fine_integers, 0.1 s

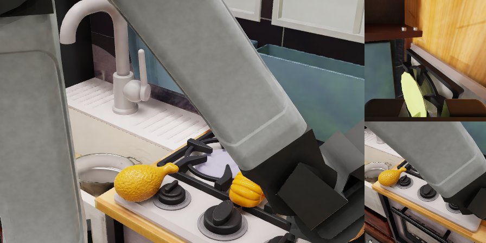R 319 -93 40, 80 15 -59, -58 -9 -81, 12. Camera -146 -274 398, 69 56 -46, 63 -77 0
31936,-9295,4037,-17605,14846,-7401,1242

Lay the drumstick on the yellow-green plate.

31932,-9289,4014,-17606,14846,-7411,1416
